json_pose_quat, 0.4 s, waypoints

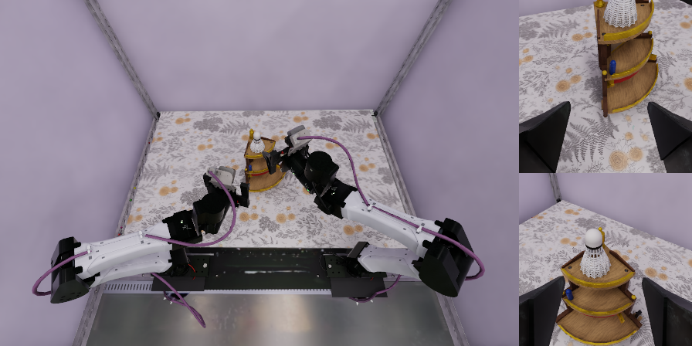R 314 -30 286, 84 55 -1, 55 -84 1, 83. L 229 104 213, 94 -29 -18, -29 -96 1, 83. Camera -121 10 858, 51 2 -86, 1 -100 -2
{"right": {"position": [0.314, -0.030, 0.286], "rotation": [0.199, -0.679, -0.204, -0.676], "gripper": 0.083}, "left": {"position": [0.229, 0.104, 0.213], "rotation": [0.100, 0.759, -0.109, 0.634], "gripper": 0.083}}

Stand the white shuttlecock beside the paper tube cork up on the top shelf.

{"right": {"position": [0.293, -0.049, 0.263], "rotation": [0.225, -0.707, -0.270, -0.614]}, "left": {"position": [0.229, 0.104, 0.214], "rotation": [0.098, 0.758, -0.106, 0.635]}}
